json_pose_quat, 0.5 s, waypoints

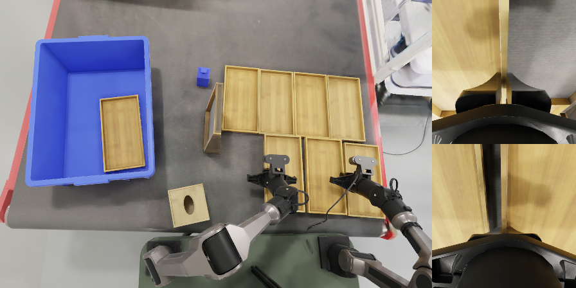R 276 -341 44, 35 -1 -94, 5 100 1, 5. L 289 -49 52, 49 1 -87, 3 100 3, 5. Camera 149 205 952, 25 -8 -96, 0 -100 8
{"right": {"position": [0.276, -0.341, 0.044], "rotation": [0.176, 0.027, 0.984, -0.002], "gripper": 0.005}, "left": {"position": [0.289, -0.049, 0.052], "rotation": [0.253, 0.020, 0.967, 0.009], "gripper": 0.005}}

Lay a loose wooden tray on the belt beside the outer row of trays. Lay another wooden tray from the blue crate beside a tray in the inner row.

{"right": {"position": [0.274, -0.339, 0.022], "rotation": [0.174, 0.022, 0.984, -0.001], "gripper": 0.000}, "left": {"position": [0.289, -0.052, 0.025], "rotation": [0.252, 0.022, 0.967, 0.007], "gripper": 0.000}}
